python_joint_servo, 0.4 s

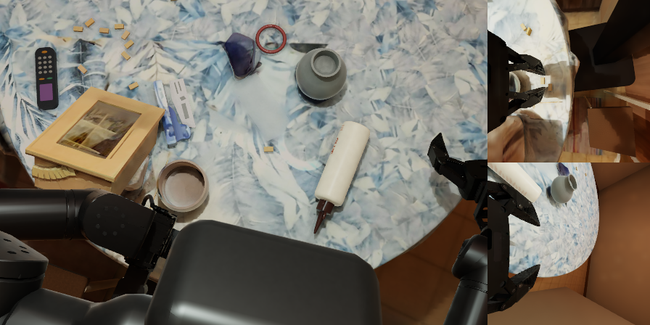R joints 7 -9 -13 -91 5 24 32, 479 -322 109, 77 23 -60, 28 -96 -1, 95. L joints -16 54 -78 -112 -80 -23 -60, 119 175 14, 0 0 -100, 13 99 0, 33. Camera 119 17 1170, 17 5 -98, 27 -96 0
right.servo_j([0.118, -0.163, -0.229, -1.591, 0.091, 0.419, 0.554])
right.gripper.move(0.095)
left.servo_j([-0.279, 0.944, -1.367, -1.950, -1.391, -0.395, -1.040])
left.gripper.move(0.033)

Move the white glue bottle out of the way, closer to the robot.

left.servo_j([-0.282, 0.962, -1.366, -1.989, -1.377, -0.397, -1.063])
